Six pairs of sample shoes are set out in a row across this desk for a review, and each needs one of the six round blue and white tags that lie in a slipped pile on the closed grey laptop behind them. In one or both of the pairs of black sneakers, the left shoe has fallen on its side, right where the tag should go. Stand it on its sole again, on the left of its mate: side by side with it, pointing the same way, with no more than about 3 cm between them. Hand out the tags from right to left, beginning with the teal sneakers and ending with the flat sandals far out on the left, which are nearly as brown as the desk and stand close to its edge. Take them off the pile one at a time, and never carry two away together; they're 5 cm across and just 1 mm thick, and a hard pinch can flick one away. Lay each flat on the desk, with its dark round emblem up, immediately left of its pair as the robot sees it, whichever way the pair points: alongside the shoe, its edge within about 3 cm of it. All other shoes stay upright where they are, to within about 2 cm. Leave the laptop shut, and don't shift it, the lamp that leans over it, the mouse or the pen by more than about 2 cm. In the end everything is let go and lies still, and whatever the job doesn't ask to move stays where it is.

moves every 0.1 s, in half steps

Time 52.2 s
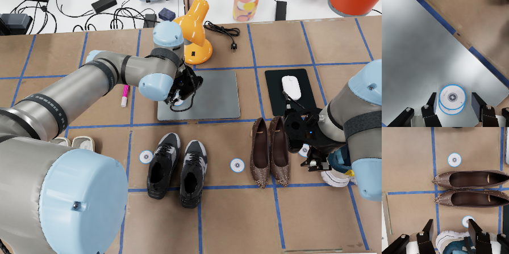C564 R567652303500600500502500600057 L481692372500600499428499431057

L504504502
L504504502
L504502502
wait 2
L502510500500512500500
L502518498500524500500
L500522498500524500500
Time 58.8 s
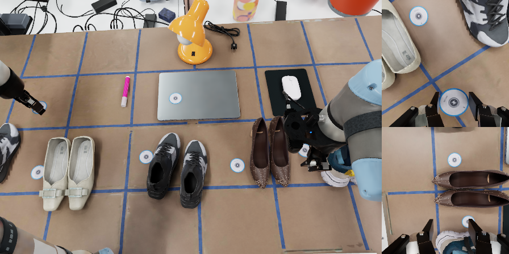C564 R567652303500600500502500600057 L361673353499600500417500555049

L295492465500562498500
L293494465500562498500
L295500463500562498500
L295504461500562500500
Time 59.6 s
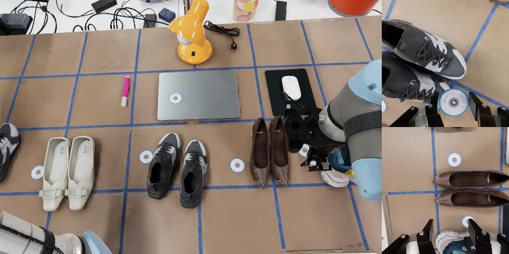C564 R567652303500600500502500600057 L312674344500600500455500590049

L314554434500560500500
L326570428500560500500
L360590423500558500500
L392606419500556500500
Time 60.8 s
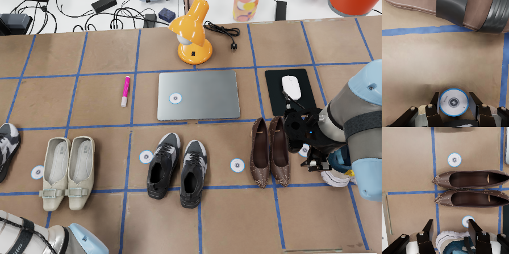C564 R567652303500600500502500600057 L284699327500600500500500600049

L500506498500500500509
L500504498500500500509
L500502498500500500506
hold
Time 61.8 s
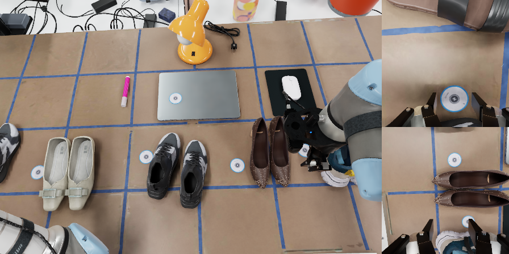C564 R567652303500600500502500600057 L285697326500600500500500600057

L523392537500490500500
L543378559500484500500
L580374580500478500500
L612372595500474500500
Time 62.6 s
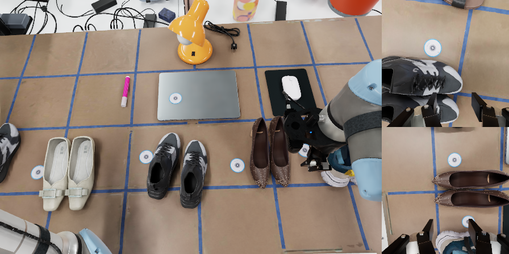C564 R567652303500600500502500600057 L308671344500600500482500598057

L714446573500468500500
L720458567500466500500
L725468561500466500500
L727476557500466500500
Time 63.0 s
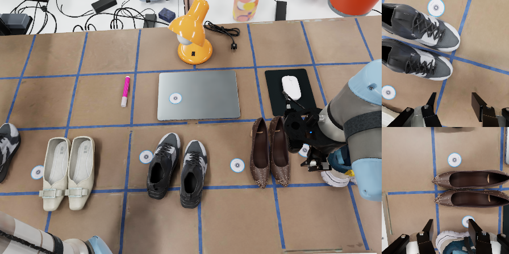C564 R567652303500600500502500600057 L331666351500600500470500595057

L729484553500466500500
L729490549500468500500
L729496547502468500500
L731502543502468500500
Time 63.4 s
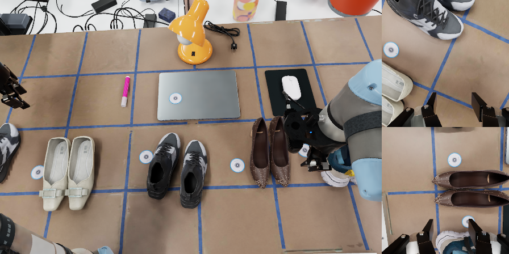C564 R567652303500600500502500600057 L362665359500600500455500589057

L731506541502466500500
L731510539500466500500
L731516537500466500500
L731518535500466500500
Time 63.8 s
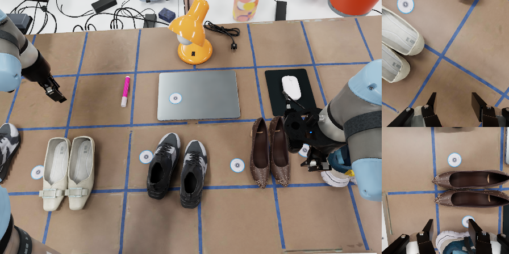C564 R567652303500600500502500600057 L389666364500600500443500582057

L731526533500468500500
L729530533500468500500
L729532533500468500500
L729536531500468500500
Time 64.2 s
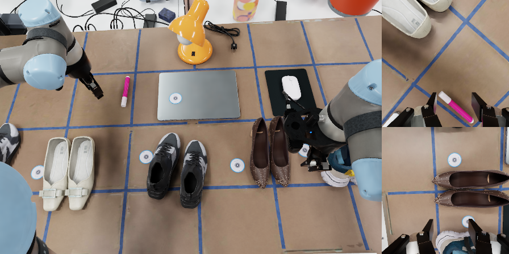C564 R567652303500600500502500600057 L417669368500600500432500574057

L727540529500466500500
L727544529500466500500
L727550527500466502500
L725556527500466502500
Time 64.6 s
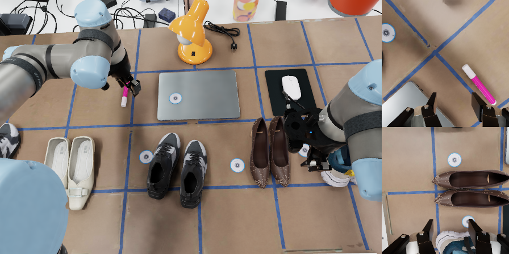C564 R567652303500600500502500600057 L444675371500600500423500563057

L717564527500468500500
L707572525500468500500
L674576522500474500500
L642578517500478500500
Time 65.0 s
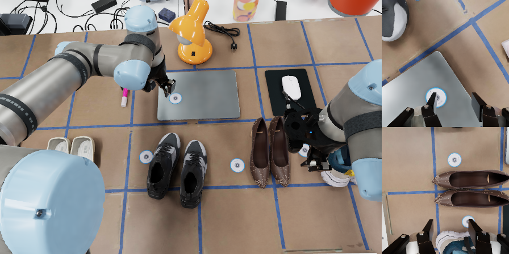C564 R567652303500600500502500600057 L469683374500600500415500553057

L596572512500484500500
L560568507500490500500
L532548505
L518532502
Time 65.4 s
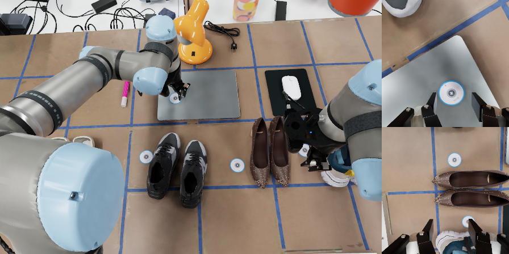C564 R567652303500600500502500600057 L477691375500600500413500548057

L508518502
L506508502
L504504502
hold
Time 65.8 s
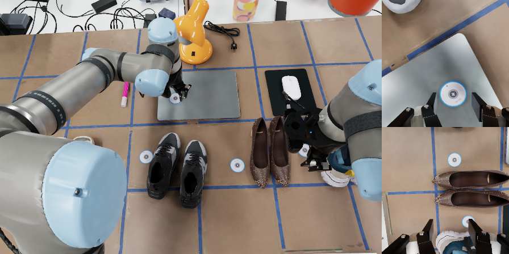C564 R567652303500600500502500600057 L478692376500600500412500548057

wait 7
L498508498
L498516496
L498522496
L498526496
L498522498
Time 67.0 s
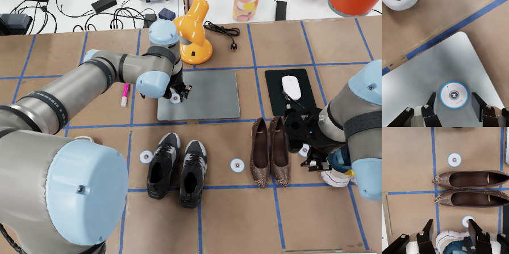C564 R567652303500600500502500600057 L478694376500600500412500548057

L498518498
L498514498
L498510498
L498506498
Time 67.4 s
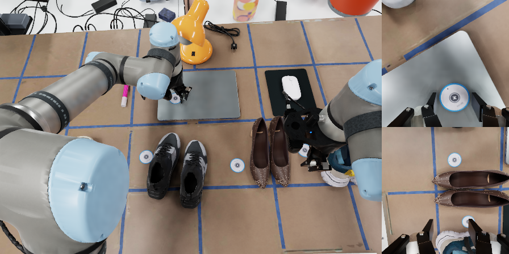C564 R567652303500600500502500600057 L478696375500600500412500548057

L498504498
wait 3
L498498498
L498496498
L498496498500500500490
L498496498500500500490
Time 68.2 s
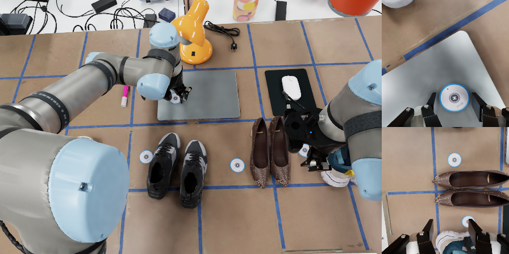C564 R567652303500600500502500600057 L478696375500600500412500548057

L498496498500500500490
hold
L500496498500500500494
hold
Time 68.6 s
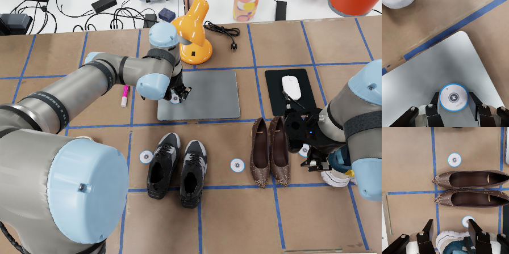C564 R567652303500600500502500600057 L478696375500600500412500548048

L500488498
L500480498
L492460496
L486442494
L484438496
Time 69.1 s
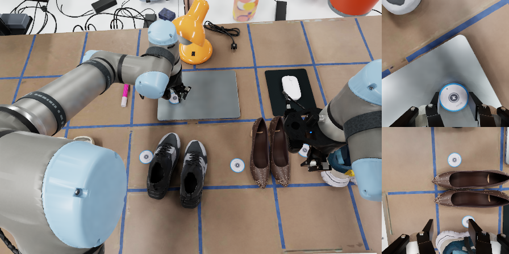C564 R567652303500600500502500600057 L477693374500600500412500548048

L484442496
L488458496
L492472498
L494482498
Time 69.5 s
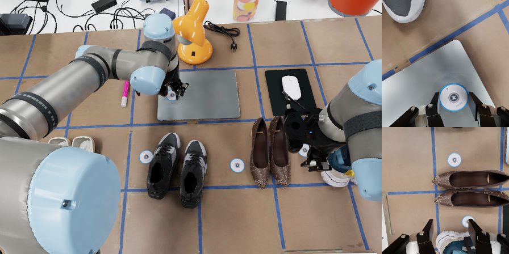C564 R567652303500600500502500600057 L476688374500600500412500548048

L496488500
L498492500
L500494500
L500494500
L500494500
L500494500
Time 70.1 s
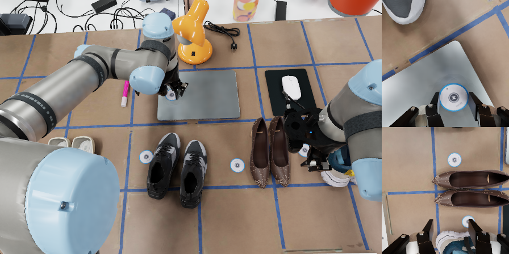C564 R567652303500600500502500600057 L476687374500600500412500548048

L500496500
hold
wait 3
L488500500
L474500497500502500500
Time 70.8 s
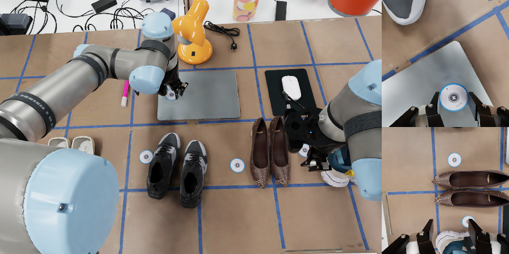C564 R567652303500600500502500600057 L475686374500600500412500548048

L438502491500508502500
L406504486500512502500
L360504479498516504500
L327504472498520504500
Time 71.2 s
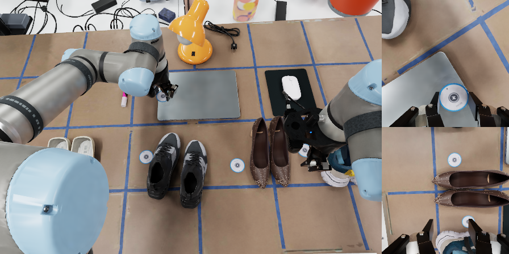C564 R567652303500600500502500600057 L465687372499600500415499552048

L301502467498522504500
L287500465498524504500
L279496463498526504500
L275492463498526504500
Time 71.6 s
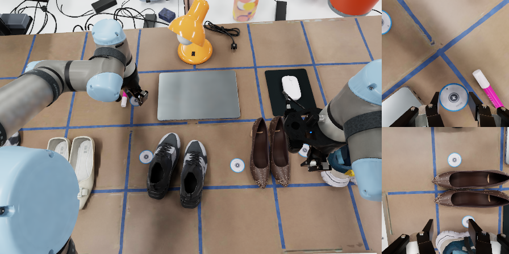C564 R567652303500600500502500600057 L440687368497600499420498560048

L273488463498526504500
L273486463498526504500
L273484463498526504500
L273482463498526504500
